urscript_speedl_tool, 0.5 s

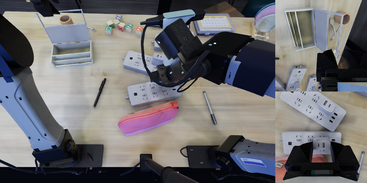R 111 432 251, -8 92 39, 97 -2 25, 48. L -290 325 473, -4 93 37, -12 -37 92, 40. Camera 522, 2 91 40, 100 -3 0

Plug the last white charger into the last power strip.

speedl(in_tool([-0.009, 0.001, 0.014, -0.02, -0.05, -0.01]), a=5) # right
rq_move(176) # right
speedl(in_tool([0.000, 0.001, -0.004, -0.01, 0.00, 0.00]), a=5) # left
rq_move(150) # left
